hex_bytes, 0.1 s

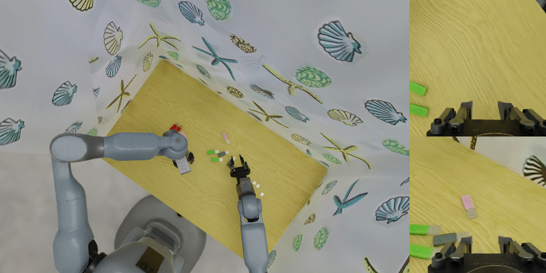R 148 1405 50, -12 68 72, 98 -1 17, 36. L -85 1341 10, 9 97 -22, -93 0 -37, 36. Camera 1451, 0 99 11, 100 0 0

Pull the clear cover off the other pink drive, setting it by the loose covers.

8397FD82E8148067E0A4483D81480680C7F5815A3F
